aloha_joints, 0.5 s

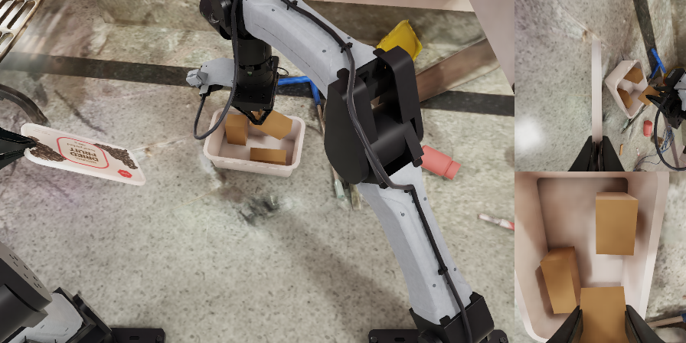R joints 35 139 134 -87 1 -46, 381 13 104, 0 -3 -100, 99 -15 0, 26. L joints 46 75 73 -85 42 -5, 225 321 237, 50 -44 -75, 57 -48 67, 5. Camera -120 -10 730, 52 3 -85, 1 -100 -3
[0.802, 1.313, 1.269, -1.488, 0.727, -0.088, 0.05, 0.609, 2.419, 2.344, -1.512, 0.021, -0.805, 0.26]

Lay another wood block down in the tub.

[0.802, 1.313, 1.269, -1.488, 0.727, -0.088, 0.00, 0.608, 2.418, 2.336, -1.523, 0.022, -0.802, 0.16]
